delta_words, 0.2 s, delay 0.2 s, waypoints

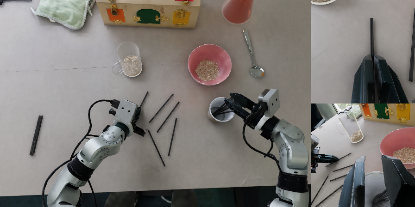R 192 710 182, -74 24 63, 67 37 64, 18. L -63 849 182, 38 63 68, 90 -9 -42, 3. Camera 860, -1 97 23, 100 1 0

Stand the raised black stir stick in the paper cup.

R left 45 up 28 near 4 tipnear 13 ccw 6 tipleft 11 open 10 L right 14 up 64 near 16 tipaway 4 cw 2 tipright 7 close 3
